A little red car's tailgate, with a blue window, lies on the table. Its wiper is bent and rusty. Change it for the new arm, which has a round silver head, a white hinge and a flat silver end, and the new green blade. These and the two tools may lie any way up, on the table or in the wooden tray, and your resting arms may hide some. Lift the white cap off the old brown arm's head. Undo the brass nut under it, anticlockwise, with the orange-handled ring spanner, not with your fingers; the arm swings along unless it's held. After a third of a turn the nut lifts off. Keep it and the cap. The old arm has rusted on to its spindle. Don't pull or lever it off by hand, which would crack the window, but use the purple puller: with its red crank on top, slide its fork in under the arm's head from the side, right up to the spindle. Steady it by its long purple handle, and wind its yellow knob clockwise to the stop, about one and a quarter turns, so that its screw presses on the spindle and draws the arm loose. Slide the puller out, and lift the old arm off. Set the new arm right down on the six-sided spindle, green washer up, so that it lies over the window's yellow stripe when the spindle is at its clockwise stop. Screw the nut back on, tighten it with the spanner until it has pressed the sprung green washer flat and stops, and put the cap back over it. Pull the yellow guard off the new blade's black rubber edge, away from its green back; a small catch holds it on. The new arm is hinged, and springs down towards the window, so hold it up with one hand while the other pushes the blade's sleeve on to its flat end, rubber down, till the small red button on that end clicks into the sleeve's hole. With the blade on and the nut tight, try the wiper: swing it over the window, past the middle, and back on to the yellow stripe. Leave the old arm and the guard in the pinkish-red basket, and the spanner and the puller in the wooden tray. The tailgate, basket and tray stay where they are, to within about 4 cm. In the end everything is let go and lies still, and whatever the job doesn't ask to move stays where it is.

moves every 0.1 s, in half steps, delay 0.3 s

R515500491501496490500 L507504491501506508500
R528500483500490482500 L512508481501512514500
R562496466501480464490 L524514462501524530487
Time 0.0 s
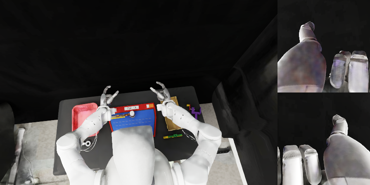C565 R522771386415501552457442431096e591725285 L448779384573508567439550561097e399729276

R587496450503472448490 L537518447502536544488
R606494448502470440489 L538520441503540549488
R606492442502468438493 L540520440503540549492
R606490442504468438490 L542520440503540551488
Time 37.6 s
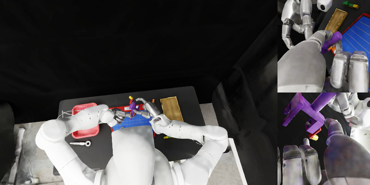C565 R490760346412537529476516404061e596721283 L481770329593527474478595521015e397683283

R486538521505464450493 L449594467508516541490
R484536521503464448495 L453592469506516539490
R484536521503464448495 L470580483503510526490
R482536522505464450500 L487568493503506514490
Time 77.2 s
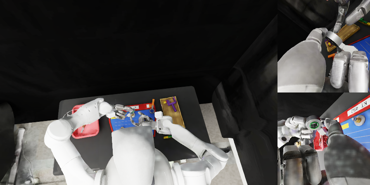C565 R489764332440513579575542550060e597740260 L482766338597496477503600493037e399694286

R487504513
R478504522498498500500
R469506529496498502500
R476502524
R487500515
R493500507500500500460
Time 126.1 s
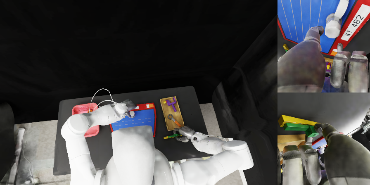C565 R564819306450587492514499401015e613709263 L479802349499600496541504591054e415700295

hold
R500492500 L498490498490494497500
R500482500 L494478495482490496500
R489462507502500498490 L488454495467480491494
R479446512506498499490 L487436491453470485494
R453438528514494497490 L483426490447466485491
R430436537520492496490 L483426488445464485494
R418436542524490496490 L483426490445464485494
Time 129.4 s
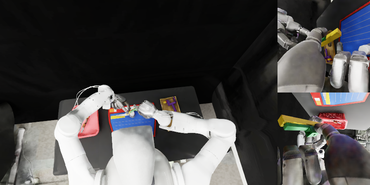C565 R491761341455581537546557431015e599704288 L475769338548545425508584554039e409694292

L500502500500500500491e508490503
L500500500500500500491e508490503
L498500500500500502491
hold
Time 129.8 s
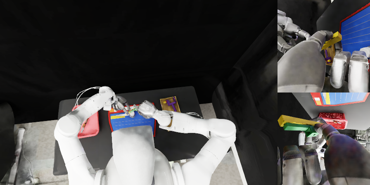C565 R491761341455581537546557431015e599704288 L476770336549544425508584554012e408695292

hold
hold
hold
hold
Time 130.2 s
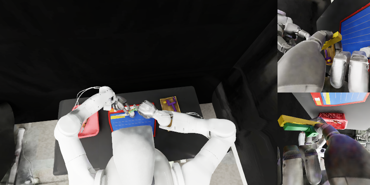C565 R491761341455581537546557431015e599704288 L476770336548544425508584554012e409694293

hold
L502502502502498500491
L502504502506498503491
L503508506510496505491
L503514512514496505491
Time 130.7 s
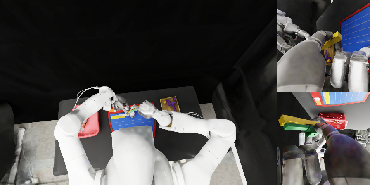C565 R491761341455581537546557431015e599704288 L475770336548544425507584554012e409693293

L506520517510498503491
L510522521
L511518513
L509512507
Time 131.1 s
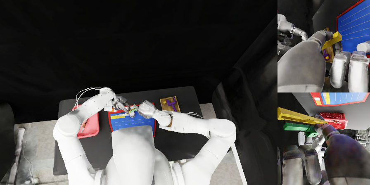C565 R491761341455581537546557431015e599704288 L476773339549552430503579561012e409693293

L506506505
hold
hold
hold
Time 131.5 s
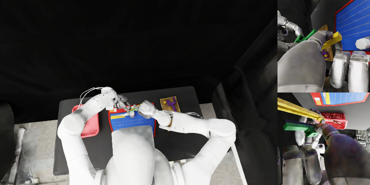C565 R491761341455581537546557431015e599704288 L478776342549553430503579561012e412696294

L484502498509498507491
L466506497517498514491
L426510497534500523491
L396516494549504533491
L382516497553508535491
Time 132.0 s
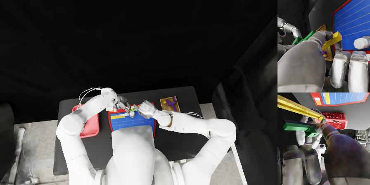C565 R491761341455581537546557431015e599704288 L476777341547557433500576565012e409694293

L380516496555514533491
L380518494553522531491
L380518492547528531491
L380518492541536528491
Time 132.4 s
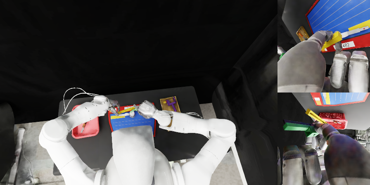C565 R491761341455581537546557431015e599704288 L454781339526587457489547588012e396685283

L378520494536542526491
L378520492528548523491
L378520492522552520491
L380520492516556518491
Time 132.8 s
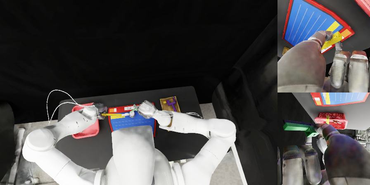C565 R491761341455581537546557431015e599704288 L430785338500599485503515599012e386682273

L380522490511560515491
L396532492503552510491
L414544492499544508491
L454564494499526506491
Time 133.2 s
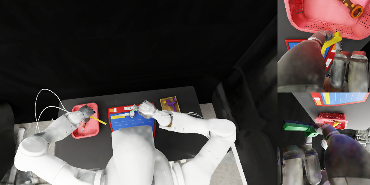C565 R491761341455581537546557431015e599704288 L401791336482598509547501588012e381683265

L484582494498508502491
L498576496
L500566496
L502540498
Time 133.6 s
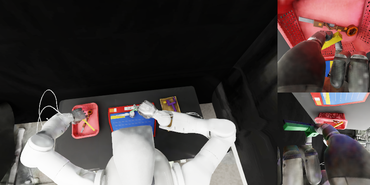C565 R491761341455581537546557431015e599704288 L386799335479597515567503574012e382690268

L502520496
L500506500
L502502500
hold
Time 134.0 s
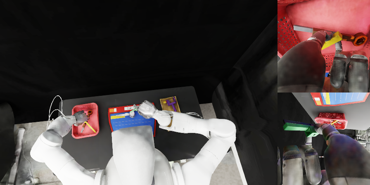C565 R491761341455581537546557431015e599704288 L385813335480597514568504573012e386700274

hold
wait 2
R500502500492506503490 L500500502500500500524
R498502500483510504490 L500500500500500500524
R494504495467520507490 L500500500500500500517
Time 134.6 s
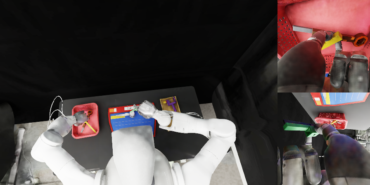C565 R491761341455581537546557431015e599704288 L385813335480597514568504573012e386700274

R491506493453530511490
R491508493447534513490
R491508493445534513490
R491506493447532513490 L500490498
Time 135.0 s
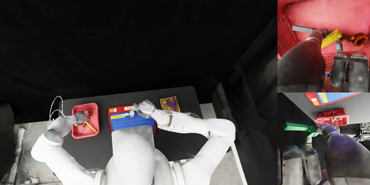C565 R490762340455585526534544417015e598704288 L386813335480597514568504573031e386700274

R491506493449532511490 L502478498
R492504495465524509490 L504454498
R494504497479514506490 L506434497
R498502498490506503490 L526430503498494496500
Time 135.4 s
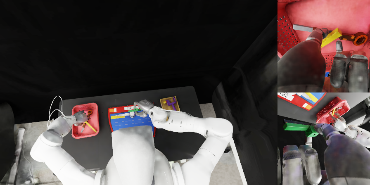C565 R488763339450587502507507400015e596706290 L386812335480597514568504573032e385698273

L548432505497488494500
L576440507493480489500
L596446509489474485500
Re497484508 L602448510489474485500
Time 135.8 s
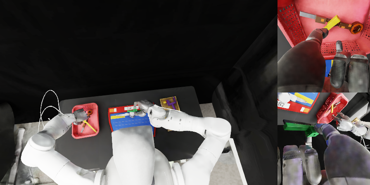C565 R488763338447585495498493400015e594707291 L391799334481598512566504575032e382689269

Re497480510 L604448510489474485500
L604450508489474485500
L604452508489474485500
L604452508489474485500
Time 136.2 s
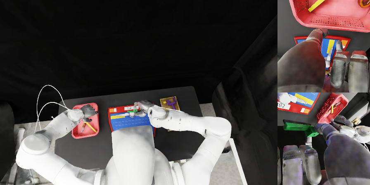C565 R488764338447585495497492400015e594706291 L408789335490599502553504585032e382682267

L604452508487474485500
L604452506488474483500
Re495480510 L604452506490472483500
Re495478510 L604454506487472485500
